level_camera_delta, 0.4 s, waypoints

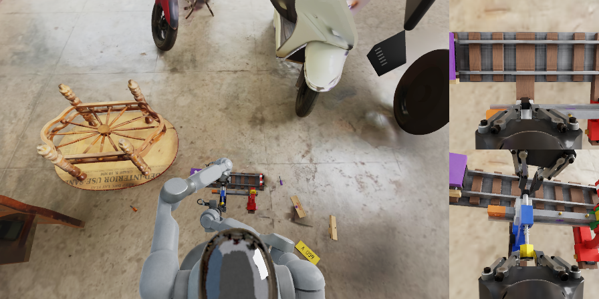R -30 1412 365, 18 86 47, 98 -18 -4, 22. L -23 1415 487, -2 100 -1, 100 2 -4, 14. Camera 1541, -1 88 47, 100 1 0

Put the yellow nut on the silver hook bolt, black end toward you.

R502501509500500500478 L500500500500500500486
